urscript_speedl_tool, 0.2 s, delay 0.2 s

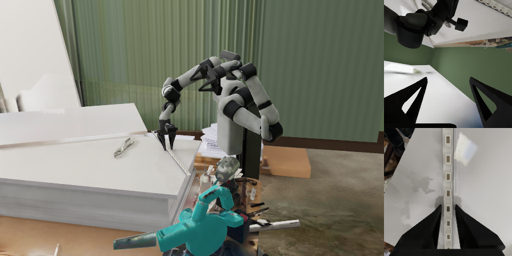R -112 668 1557, 13 94 -32, -94 1 -35, 29. L 20 361 1555, -88 38 -29, 42 31 -85, 89. Camera 880, 0 34 94, 100 0 0

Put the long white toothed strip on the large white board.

speedl(in_tool([-0.003, 0.004, -0.002, -0.02, 0.00, 0.02]), a=5) # right
rq_move(255) # right
speedl(in_tool([0.000, 0.000, 0.000, 0.00, 0.00, 0.00]), a=5) # left
rq_move(3) # left
